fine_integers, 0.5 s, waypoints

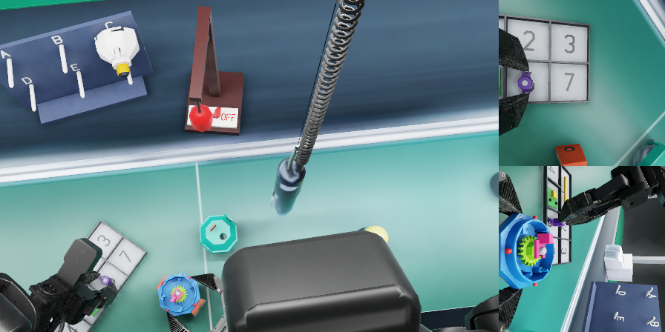R 166 187 47, 62 74 -26, 77 -64 1, 80. L 204 337 40, 27 -22 -94, -64 -76 -1, 30. Camera 69 50 1217, 29 -3 -96, -11 -99 0
16576,18677,4665,-19527,-9159,-14974,7950,20440,33743,4037,28029,-10245,5015,3046

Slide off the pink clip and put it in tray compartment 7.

16562,18684,4665,-19506,-9184,-14975,6646,19661,32824,8279,28057,-10265,5047,3172
